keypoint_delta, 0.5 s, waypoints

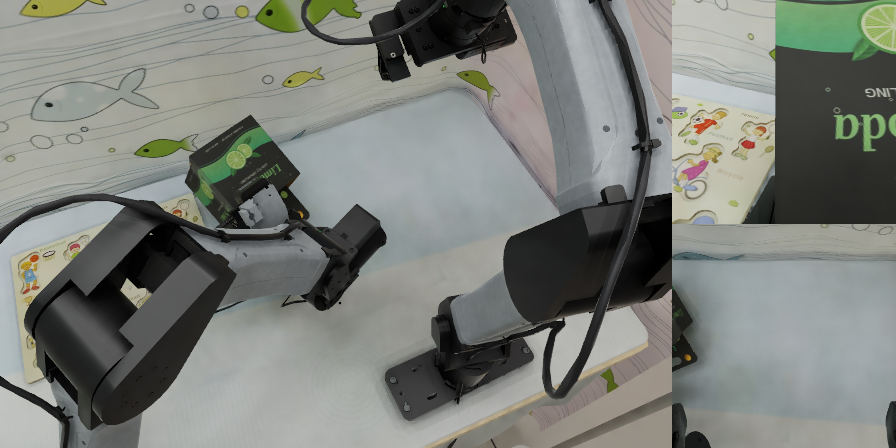R 102 397 477, -18 88 43, 92 -1 40, 98. L -138 614 389, -70 25 66, 69 3 72, 2. Camera 709, 0 85 53, 100 0 0

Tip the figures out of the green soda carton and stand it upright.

R500500500 L503518498490468498496468504
